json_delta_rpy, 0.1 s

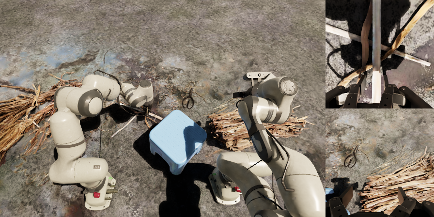R 348 -449 409, 49 -2 -87, -2 -100 1, 88. L 475 90 26, 1 2 -100, 92 -40 0, 39. Camera -192 13 1213, 51 -2 -86, -4 -100 1

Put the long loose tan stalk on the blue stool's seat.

{"left": {"grip": 0.01}}
